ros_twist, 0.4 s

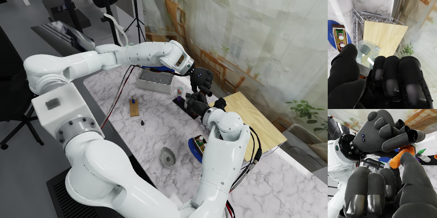R 474 -125 369, 74 40 -54, 48 -88 -1, 11, tips 9 -129 190, 20 -142 181, 11 -119 114, 15 -111 103, 21 -115 96. L 543 -89 330, 14 -3 -99, 60 -80 10, 41, tips -34 129 204, -27 173 203, -11 118 119, -7 114 105, 2 117 92. Camera 42 -428 964, 37 47 -80, 79 -61 0

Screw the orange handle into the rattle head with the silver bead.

right_twist: {linear: {x: 0.000, y: 0.000, z: -0.002}, angular: {x: 0.00, y: 0.00, z: 0.00}}
right_gripper: {position: 0.028}
right_thumb: {thumb_x: 0.000, thumb_y: 0.000, thumb_z: 0.000}
right_index: {index_x: 0.000, index_y: 0.000, index_z: 0.000}
right_middle: {middle_x: 0.000, middle_y: 0.000, middle_z: 0.000}
right_ring: {ring_x: 0.000, ring_y: 0.000, ring_z: 0.000}
right_little: {little_x: 0.000, little_y: 0.000, little_z: 0.000}
left_twist: {linear: {x: 0.000, y: 0.000, z: 0.000}, angular: {x: 0.00, y: 0.00, z: 0.00}}
left_gripper: {position: 0.000}
left_thumb: {thumb_x: 0.000, thumb_y: 0.000, thumb_z: 0.000}
left_index: {index_x: 0.000, index_y: 0.000, index_z: 0.000}
left_middle: {middle_x: 0.000, middle_y: 0.000, middle_z: 0.000}
left_ring: {ring_x: 0.000, ring_y: 0.000, ring_z: 0.000}
left_little: {little_x: 0.000, little_y: 0.000, little_z: 0.000}
